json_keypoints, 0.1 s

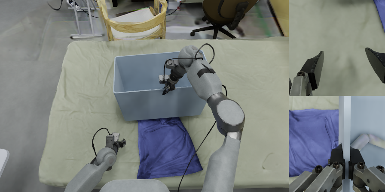R 623 -120 343, -13 32 -94, 99 8 -11, 7. L 427 161 95, 53 -6 -85, -9 -100 1, 60. Camera 66 -30 1352, 47 2 -88, 0 -100 -2
{"right": {"points": [638.6, -157.9, 455.2, 609.8, -120.8, 344.0, 636.2, -118.6, 341.0]}, "left": {"points": [363.6, 167.6, 196.8, 423.1, 120.5, 95.5, 430.2, 200.6, 94.4]}}

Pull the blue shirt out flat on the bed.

{"right": {"points": [656.7, -155.9, 473.2, 633.5, -116.7, 361.7, 653.4, -115.3, 359.9]}, "left": {"points": [372.3, 137.7, 193.3, 427.5, 93.1, 89.3, 433.7, 169.5, 88.1]}}
